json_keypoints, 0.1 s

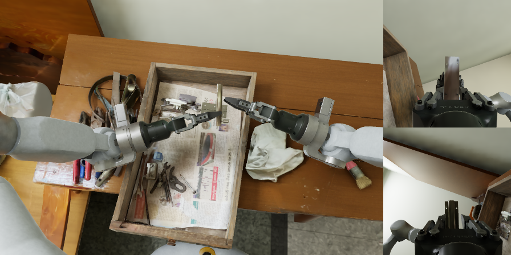R 467 13 190, 23 97 11, 34 3 -94, 32. L 432 40 179, 38 -92 10, -34 -3 94, 32. Camera 89 61 951, 36 4 -93, 12 -99 0
{"right": {"points": [439.1, -103.1, 176.1, 458.5, 12.0, 214.1, 475.8, 13.6, 165.5]}, "left": {"points": [386.7, 150.6, 167.0, 423.1, 39.2, 203.6, 440.7, 41.0, 154.8]}}

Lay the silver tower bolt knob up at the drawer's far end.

{"right": {"points": [438.6, -96.6, 176.7, 457.9, 18.5, 214.2, 474.8, 20.2, 166.8]}, "left": {"points": [387.0, 150.6, 167.2, 428.8, 39.7, 188.7, 435.5, 40.4, 169.9]}}
